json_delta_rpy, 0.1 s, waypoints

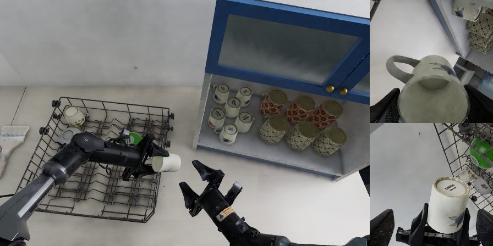R 229 -61 224, 84 52 -19, -43 40 -81, 82. L 277 29 219, 6 -80 -60, 45 -51 73, 62. Camera 11 -2 871, 52 -7 -85, -6 -100 4

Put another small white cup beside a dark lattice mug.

{"right": {"position": {"x": 1.0, "y": 14.3, "z": -2.0}, "rotation": {"roll": 1.7, "pitch": 2.0, "yaw": 1.1}}, "left": {"position": {"x": 5.0, "y": -7.2, "z": 3.1}, "rotation": {"roll": -4.4, "pitch": -2.4, "yaw": -0.9}, "grip": 0.41}}
